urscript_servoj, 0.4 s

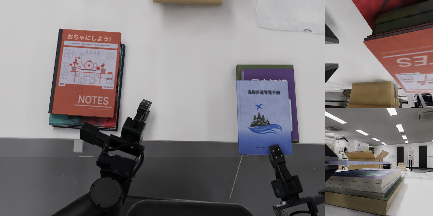R joints 22 -45 39 -88 -127 -13 52, 285 -262 78, 94 35 -1, -1 0 -100, 6. L joints 8 28 -47 -101 111 -33 9, 377 102 52, 84 -23 -49, 48 -13 87, 31. Camera 138 31 1152, 22 2 -98, 9 -100 0
servoj([0.3911, -0.7937, 0.6887, -1.5414, -2.2125, -0.2286, 0.8990]) # right
rq_move(242) # right
servoj([0.1421, 0.4903, -0.8266, -1.7594, 1.9355, -0.5818, 0.1621]) # left
rq_move(180) # left

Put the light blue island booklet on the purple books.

servoj([0.3379, -0.7911, 0.6857, -1.4415, -2.2339, -0.1581, 0.9380]) # right
rq_move(255) # right
rq_move(179) # left
